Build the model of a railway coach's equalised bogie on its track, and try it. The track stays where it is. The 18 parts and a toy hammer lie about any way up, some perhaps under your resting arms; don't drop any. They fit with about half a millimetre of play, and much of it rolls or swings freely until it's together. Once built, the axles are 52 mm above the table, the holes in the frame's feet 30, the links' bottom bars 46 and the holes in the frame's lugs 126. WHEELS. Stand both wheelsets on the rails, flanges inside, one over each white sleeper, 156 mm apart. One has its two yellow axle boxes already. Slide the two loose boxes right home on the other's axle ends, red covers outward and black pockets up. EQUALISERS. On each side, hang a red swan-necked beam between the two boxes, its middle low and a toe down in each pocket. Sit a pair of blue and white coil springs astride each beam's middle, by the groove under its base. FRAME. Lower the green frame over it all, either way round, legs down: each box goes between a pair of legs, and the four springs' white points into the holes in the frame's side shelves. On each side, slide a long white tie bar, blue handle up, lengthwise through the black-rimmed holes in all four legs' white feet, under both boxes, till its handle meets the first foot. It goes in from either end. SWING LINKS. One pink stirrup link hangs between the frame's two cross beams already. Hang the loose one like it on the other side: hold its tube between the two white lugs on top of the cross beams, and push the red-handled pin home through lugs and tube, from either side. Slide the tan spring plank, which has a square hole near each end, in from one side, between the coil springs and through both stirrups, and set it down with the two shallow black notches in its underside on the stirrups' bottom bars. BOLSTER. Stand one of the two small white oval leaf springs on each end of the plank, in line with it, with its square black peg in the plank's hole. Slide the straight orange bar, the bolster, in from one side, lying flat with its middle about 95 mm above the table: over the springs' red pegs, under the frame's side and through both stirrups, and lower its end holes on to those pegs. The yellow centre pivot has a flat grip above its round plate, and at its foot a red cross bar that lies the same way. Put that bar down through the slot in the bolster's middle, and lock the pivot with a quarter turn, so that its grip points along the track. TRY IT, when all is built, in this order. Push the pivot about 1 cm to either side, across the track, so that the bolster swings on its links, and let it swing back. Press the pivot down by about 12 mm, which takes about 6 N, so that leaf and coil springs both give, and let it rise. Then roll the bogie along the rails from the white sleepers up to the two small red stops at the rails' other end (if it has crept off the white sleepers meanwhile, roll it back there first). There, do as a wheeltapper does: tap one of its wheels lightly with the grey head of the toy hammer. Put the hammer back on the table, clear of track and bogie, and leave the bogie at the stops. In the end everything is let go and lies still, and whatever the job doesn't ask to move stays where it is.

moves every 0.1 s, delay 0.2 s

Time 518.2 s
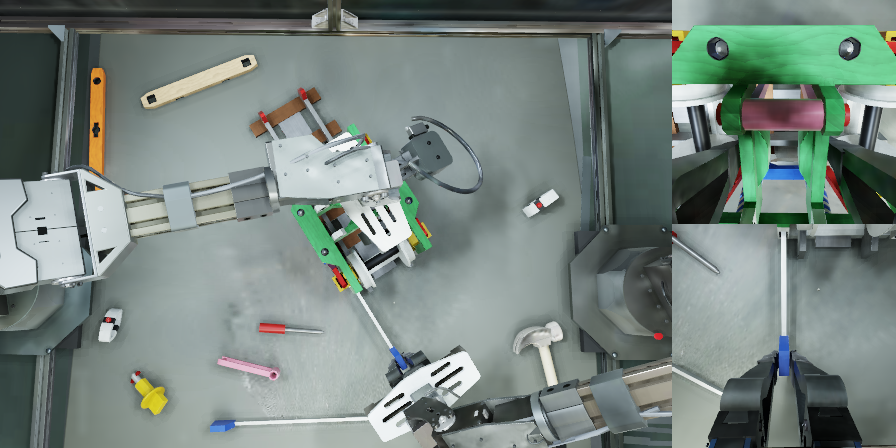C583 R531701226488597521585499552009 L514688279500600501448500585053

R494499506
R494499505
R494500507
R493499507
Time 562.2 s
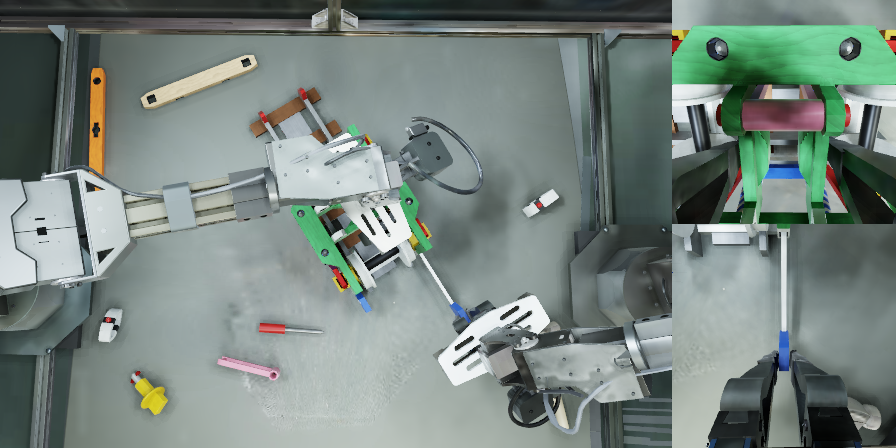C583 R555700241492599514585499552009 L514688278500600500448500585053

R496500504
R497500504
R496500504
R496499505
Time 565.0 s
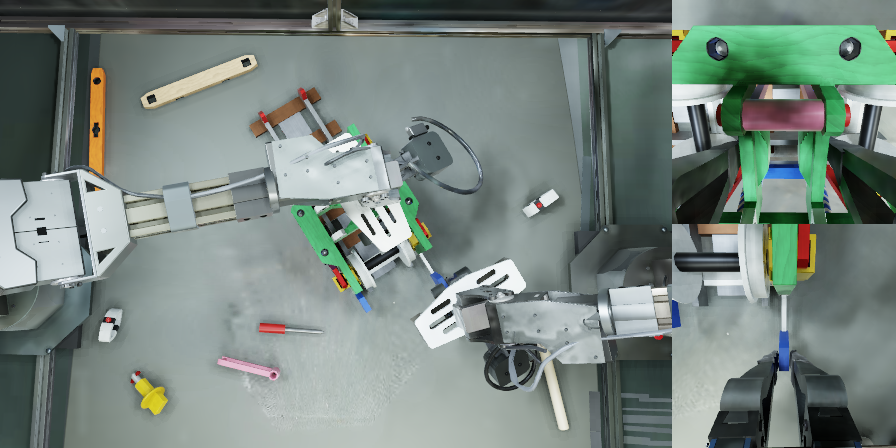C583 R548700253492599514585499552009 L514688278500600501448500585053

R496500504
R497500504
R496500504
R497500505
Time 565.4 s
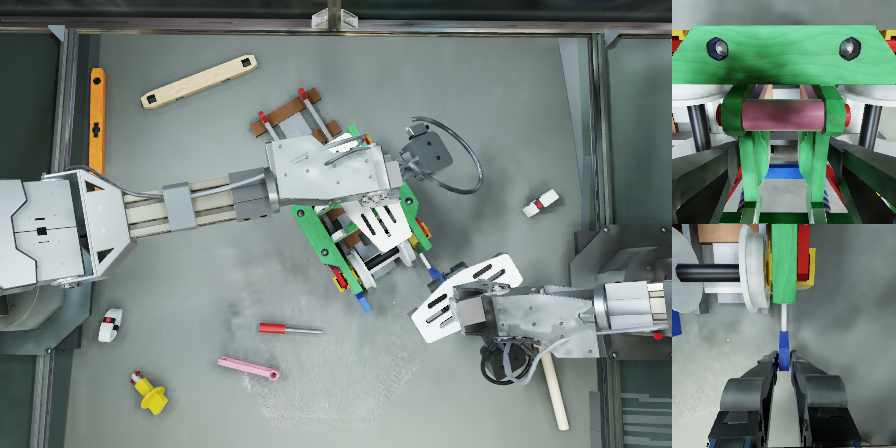C583 R547700254492599514585499552009 L514688278500600501448499585053

R497500505
R497500505
R497500505
R496500505
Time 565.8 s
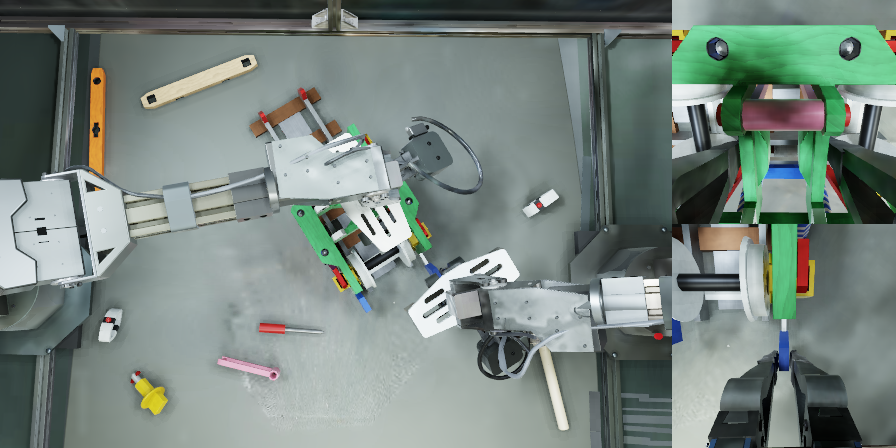C583 R546700256492599514585499552009 L514688278500600501448500585053

R497500504
R497500504
R497500504
R497500505
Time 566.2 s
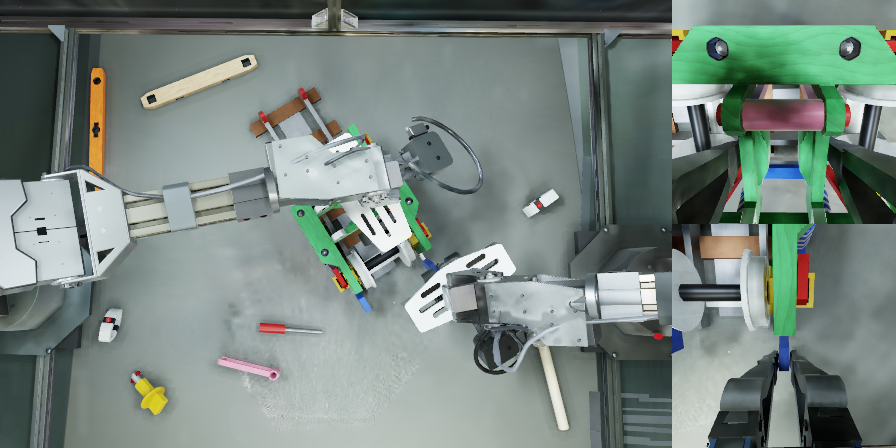C583 R545700258492599514585499552009 L514688278500600501448500585053

R497499505
R496499504
R497500505
R496500505
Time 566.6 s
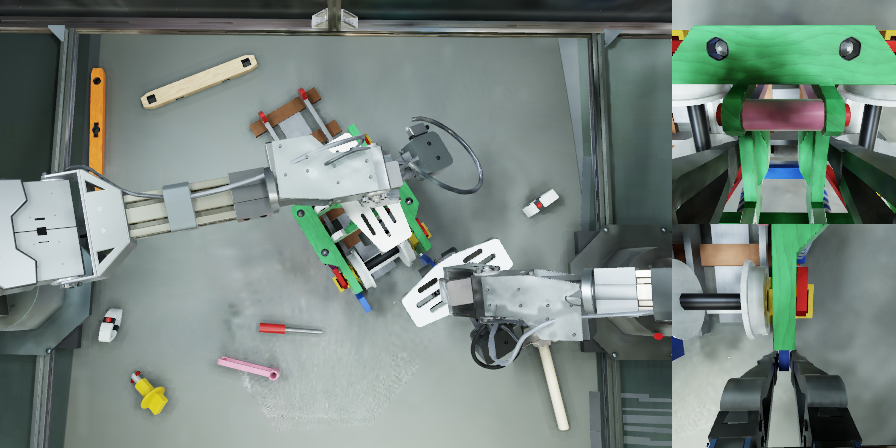C583 R544700259492599514585499552009 L514688278500600501448500585053

R496500505
R498500503
hold
R498499501
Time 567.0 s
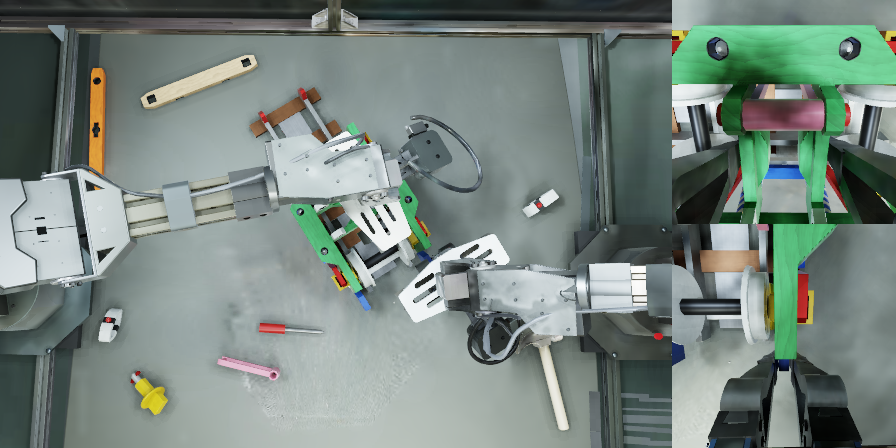C583 R543700260493599514585499552009 L514688279500600501448499585053

R499499501
R498499501
R499499501
R499499501
R498499501
hold
hold
R500500500
R500500500
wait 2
R500500500500500500520
R499500500500500500520
R501501499500500499512
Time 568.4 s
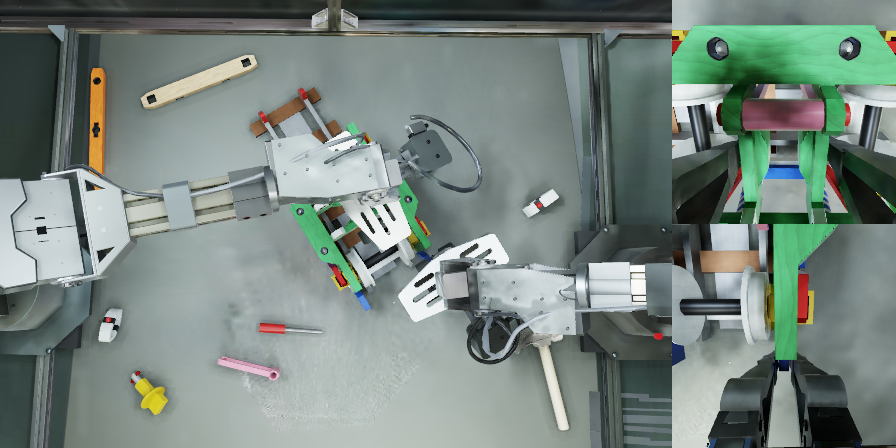C583 R542700261492599514585500552021 L514688278501600500448500585053

R502501498 L498499504
R501501497 L498500504
R502501498 L498500504
R501500498 L498500504
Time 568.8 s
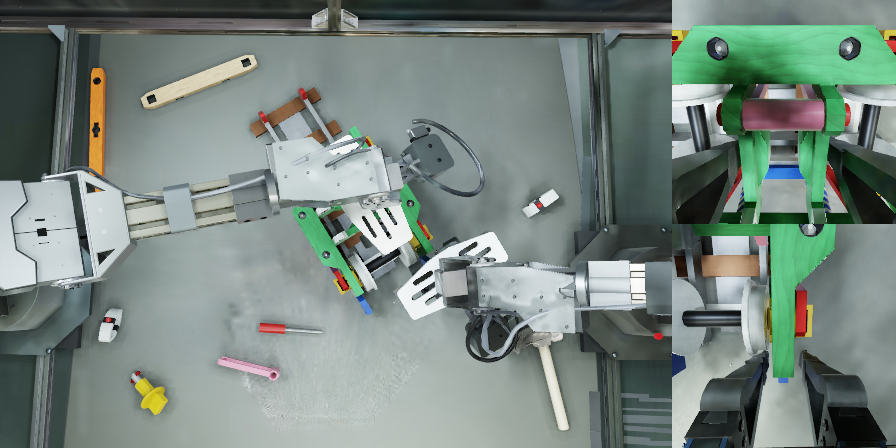C583 R543700261492599514586499552028 L515688278501600500448500585053

L498500503
hold
hold
hold
hold
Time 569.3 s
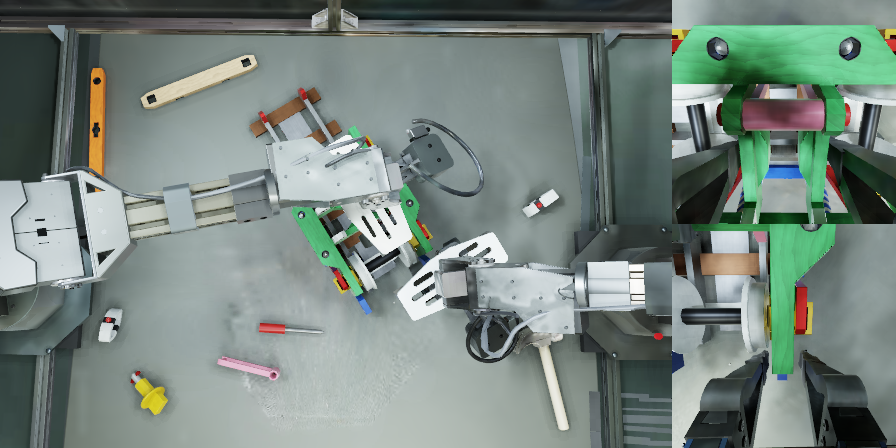C583 R543700261493599514585499552028 L514688278500600500448500586053

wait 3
R500500500500500500505 L500500501500500500515
R500500500500500500505 L500500501500500500514
L500500501500500500510
hold
hold
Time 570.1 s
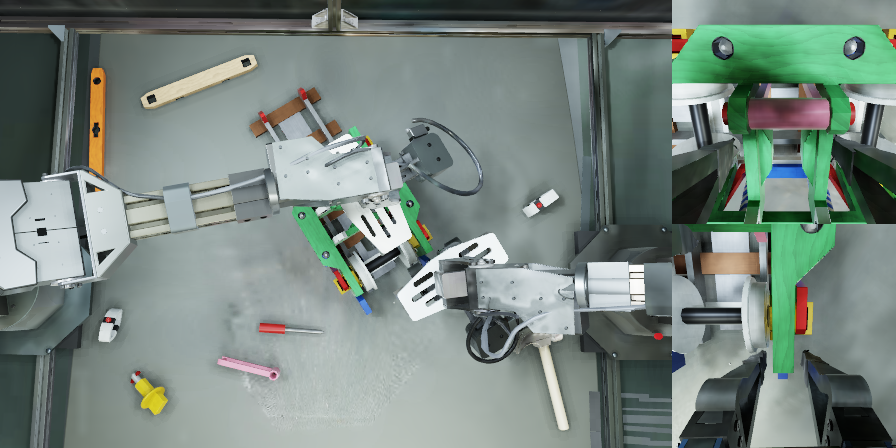C583 R543700261493599514585499552032 L514688278500600500448500585066

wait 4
R499493499500500501500 L502488500500500498500
R497486497500499502500 L504474500501500496500
R498475496500500503500 L500463503501499496500
R499467496499500505500 L494456506500498497500
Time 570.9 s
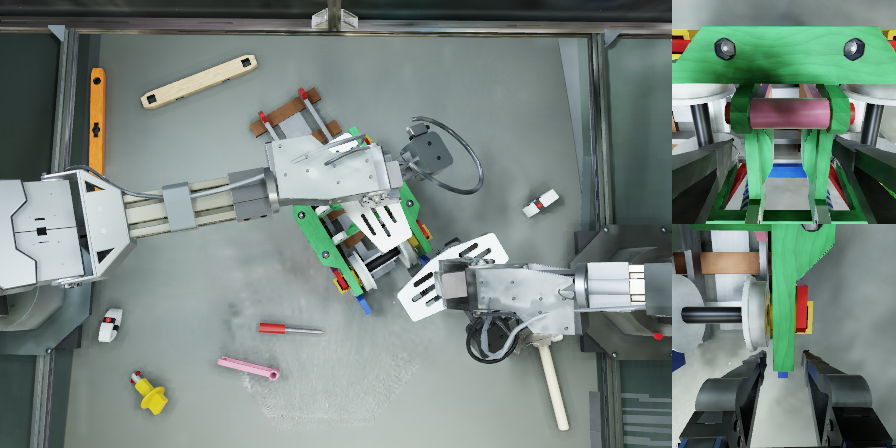C583 R543698260492599514585499552032 L515684278502600501448500585067

R499463495498502508500 L478460508500496499500
R497462495497503511500 L465463508499495501500
R496470495496505511500 L458474507499494501500
R497480496495507511500 L456486507499494502500
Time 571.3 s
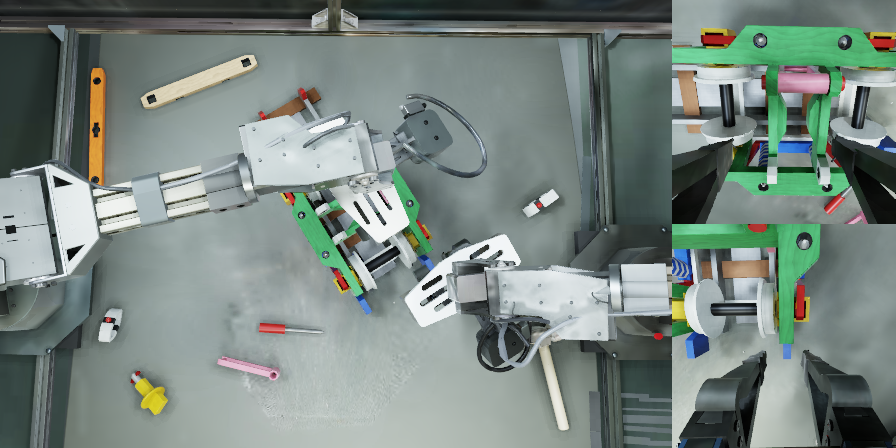C583 R542686258484598512586508550032 L507670281503600501444501583067

R497487498495508510500 L460493506499494501500
R497491497495509509500 L461503506499494501500
R495494497494509509500 L460510506499494501500
R495496496494509509500 L461514505499494501500
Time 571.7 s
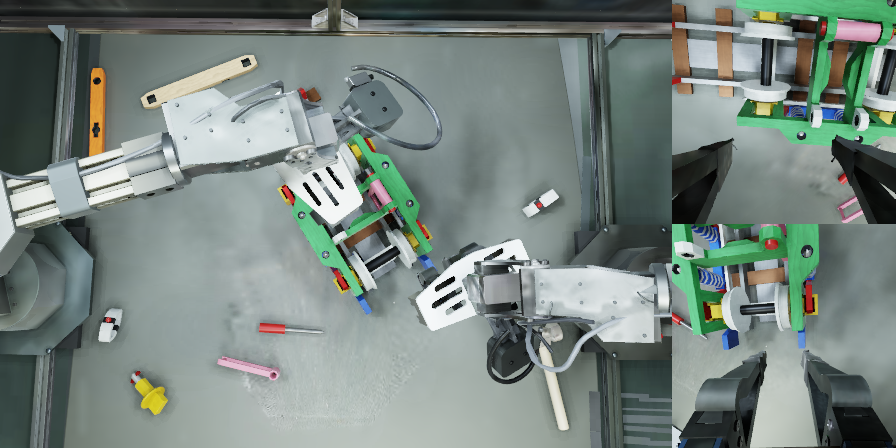C583 R540681256472596508588522542032 L493666285503600501439501579067

R494497496493510509500 L463520505499494501500
R493498496492510509500 L465526505500495501500
R493499496492509508500 L468529504499495502500
R492499493490511509500 L471533503499496503500
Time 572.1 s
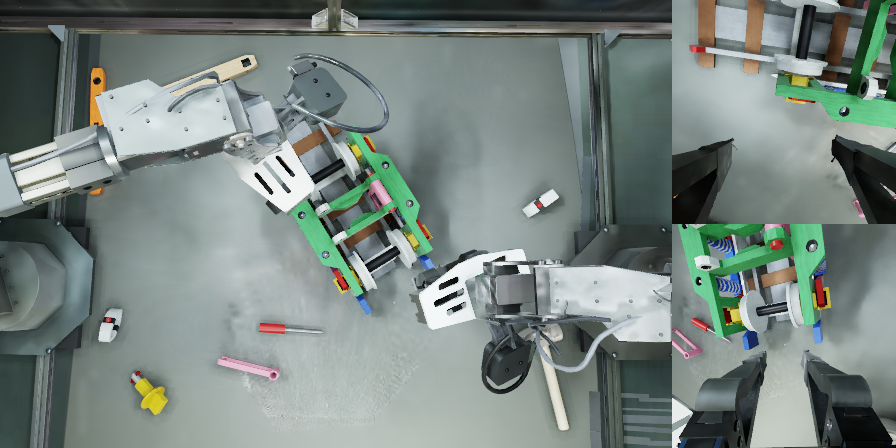C583 R537679254463593504589534532032 L482670287504600501434501576067

R490500490489513510500 L473537502499497503500
R488501489488514510500 L479532500499498503500
R488503488487513509500 L485525500499499503500
R488503487486513509500 L491516500
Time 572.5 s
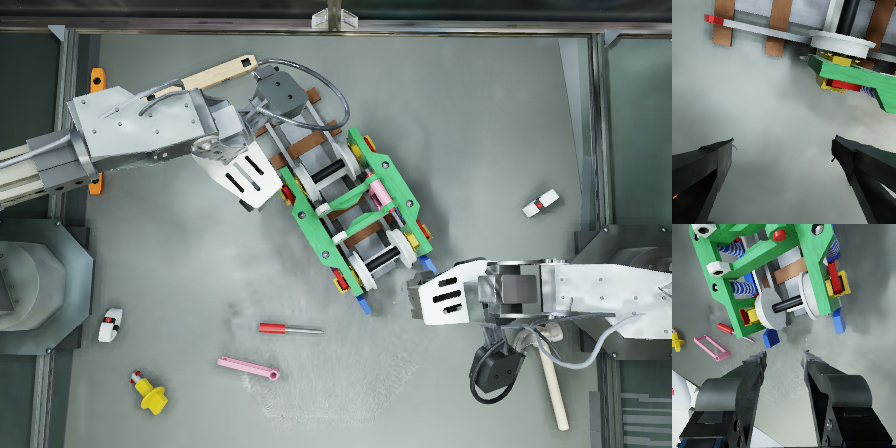C583 R533678251453588498587547513032 L473679288503600501431501572067

R488506488486514508500 L494511499
R487506488486515508500 L496508498
R487505487486514508500 L497507498
R487505487485514508500 L496508498
